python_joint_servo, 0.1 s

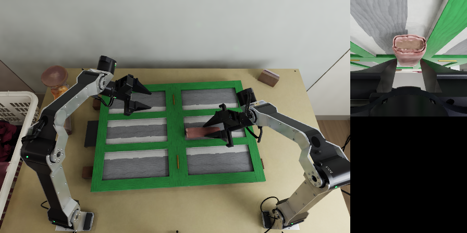R joints 17 105 62 -28 -54 -68, 307 -112 79, -4 81 -58, -100 -6 -1, 38. L joints -10 119 93 -43 52 64, 412 111 133, 4 -82 -57, 100 4 0, 61. Camera -1 15 810, 45 -1 -89, 0 -100 1
right.servo_j([0.301, 1.832, 1.077, -0.488, -0.934, -1.189])
right.gripper.move(0.038)
left.servo_j([-0.176, 2.073, 1.617, -0.743, 0.916, 1.124])
left.gripper.move(0.061)

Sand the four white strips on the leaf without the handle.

right.servo_j([0.305, 1.850, 1.047, -0.438, -0.936, -1.183])
right.gripper.move(0.000)
left.gripper.move(0.062)
